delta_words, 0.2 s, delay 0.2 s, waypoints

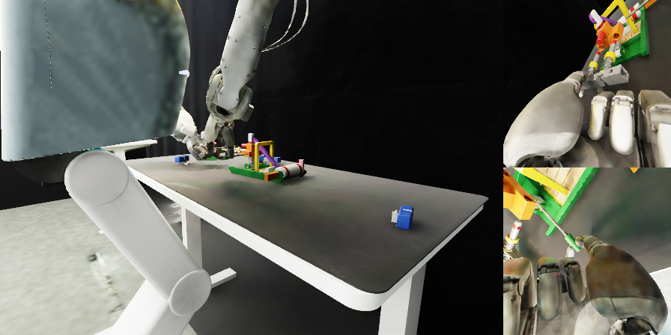R -78 128 824, 36 86 37, 71 1 -71, 10, tips -33 -87 197, -30 -101 197, -18 -75 101, 2 -78 93, 20 -85 82. L -98 129 1035, 91 -2 -41, 2 100 1, 21, tips -45 85 194, -44 114 195, -21 77 100, 0 79 94, 18 86 83. Camera 200, 0 19 98, 100 0 0

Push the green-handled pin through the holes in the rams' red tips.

R down 2 cw 1 close 10r500500500 L right 1 near 1 tipaway 0 close 21t500500500
